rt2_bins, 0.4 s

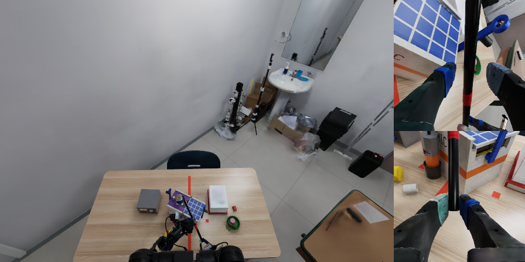R 154 -74 106, 87 42 -28, 45 -89 7, 11. L 244 -19 180, 65 -67 -36, -23 -63 74, 36. Camera -86 -20 1222, 70 -3 -71, -3 -100 2

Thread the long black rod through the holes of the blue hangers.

0 128 128 127 128 129 128 255 123 133 131 127 130 128 140
